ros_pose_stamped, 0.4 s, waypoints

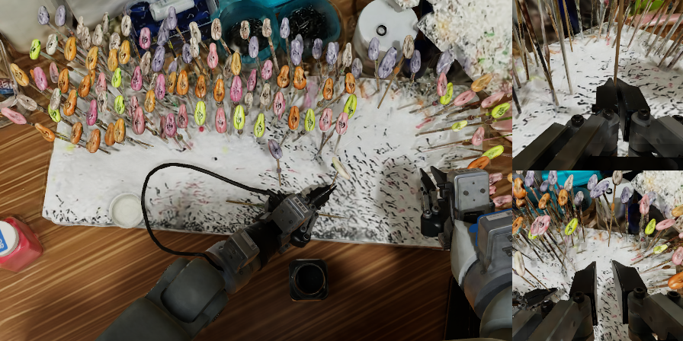R 323 -224 302, 74 8 -67, 11 -99 0, 14. L 355 -117 113, 54 -77 -33, -82 -57 1, 3. Camera 112 26 1210, 25 -2 -97, -8 -100 0
right_pose: {position: {x: 0.3232, y: -0.2243, z: 0.3019}, orientation: {x: -0.912, y: -0.048, z: -0.407, w: 0.022}}
right_gripper: {position: 0.0143}
left_pose: {position: {x: 0.3550, y: -0.1171, z: 0.1126}, orientation: {x: 0.726, y: -0.375, z: 0.511, w: 0.268}}
left_gripper: {position: 0.0029}

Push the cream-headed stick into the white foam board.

right_pose: {position: {x: 0.3232, y: -0.2240, z: 0.3022}, orientation: {x: -0.912, y: -0.048, z: -0.407, w: 0.022}}
right_gripper: {position: 0.0146}
left_pose: {position: {x: 0.3559, y: -0.1160, z: 0.1124}, orientation: {x: 0.726, y: -0.375, z: 0.511, w: 0.268}}
left_gripper: {position: 0.0252}
